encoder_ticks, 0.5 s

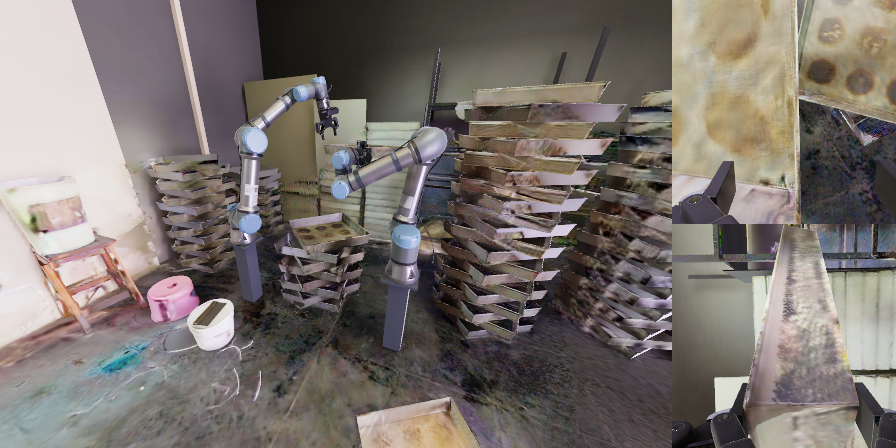R joints 16 -82 -125 27 -22 89, 309 -184 960, 99 -10 0, 0 1 -100, 64. L joints -119 -101 -43 -111 90 91, 427 83 1026, 21 -12 -97, -83 50 -24, 87. Camera -984 -559 1108, 85 36 -39, 39 -92 0
2232,1113,627,2355,1796,3065,64,690,894,1557,781,3070,3080,87

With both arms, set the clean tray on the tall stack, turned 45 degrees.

2232,1113,627,2355,1796,3065,23,722,949,1649,632,3062,3112,88
